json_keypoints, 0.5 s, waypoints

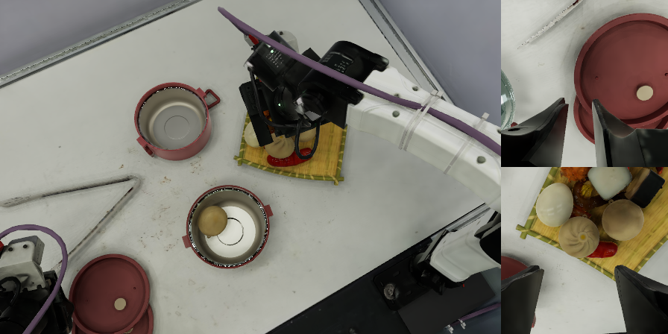R 347 -179 136, 36 -2 -93, -13 -99 -2, 71. L 263 300 81, 40 -13 -90, -30 -96 1, 24. Camera 158 2 775, 23 -14 -96, -48 -88 1
{"right": {"points": [304.3, -176.5, 248.2, 352.9, -134.1, 137.1, 341.2, -224.5, 135.0]}, "left": {"points": [215.0, 316.5, 189.2, 257.0, 279.4, 80.9, 270.0, 321.4, 80.4]}}

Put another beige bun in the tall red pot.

{"right": {"points": [336.1, -228.3, 239.7, 382.8, -199.7, 123.5, 345.6, -283.6, 124.1]}, "left": {"points": [214.8, 316.5, 189.2, 256.8, 279.5, 80.8, 269.6, 321.1, 80.4]}}
